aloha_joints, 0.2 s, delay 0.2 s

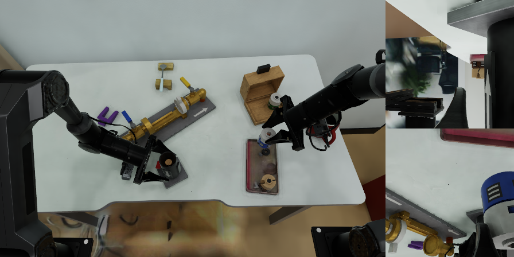R joints -4 107 -47 48 48 46, 279 -193 160, 0 55 -84, -100 0 0, 40. L joints -4 143 -52 -81 62 -1, 232 89 65, -22 -86 -47, 97 -24 -1, 71. Camera -10 0 728, 48 2 -87, -3 -100 -3
[-0.064, 2.501, -0.914, -1.414, 1.089, -0.019, 0.71, -0.066, 1.865, -0.815, 0.842, 0.844, 0.802, 0.40]

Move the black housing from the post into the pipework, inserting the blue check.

[-0.079, 2.510, -0.935, -1.421, 1.078, -0.025, 0.72, -0.066, 1.865, -0.815, 0.842, 0.844, 0.802, 0.00]
